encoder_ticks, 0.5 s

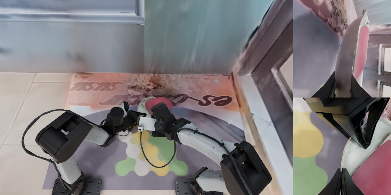R joints 37 76 40 -18 2 -55, 270 -64 88, 49 32 -81, 86 -7 50, 4. L joints -34 102 29 51 18 -77, 318 -18 75, 55 -75 -36, 14 -34 93, 13. Camera -110 -25 861, 57 -1 -82, 0 -100 1
2473,2916,2506,1844,2076,1427,4,1660,3207,2373,2632,2258,1167,13

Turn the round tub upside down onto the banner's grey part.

2472,2919,2506,1849,2072,1432,18,1659,3207,2369,2635,2254,1153,0
